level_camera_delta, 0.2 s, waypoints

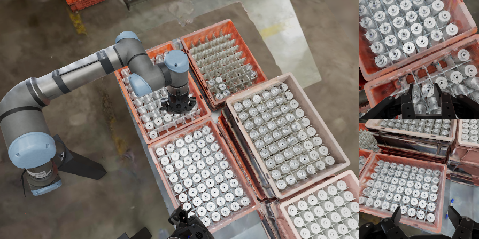R 60 845 -66, 39 85 34, 63 2 -77, 88. L -2 990 346, 2 98 -21, -100 1 -4, 42. Camera 1265, 0 95 30, 100 0 0

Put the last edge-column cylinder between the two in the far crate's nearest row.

L408519444501534502499
